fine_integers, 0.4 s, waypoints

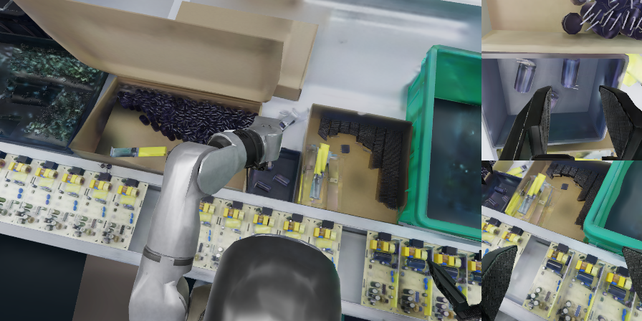R 161 -275 249, 72 34 -61, 38 -92 -6, 82. L 335 55 72, 13 0 -99, 99 5 13, 37. Camera 50 34 766, 36 9 -93, 22 -98 -1
16131,-27546,24904,-25876,-4716,-12619,8220,33541,5468,7243,21059,22056,1378,3654

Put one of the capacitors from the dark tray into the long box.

16133,-27549,24914,-25877,-4720,-12624,8220,33906,4192,1851,21902,21259,1256,3712
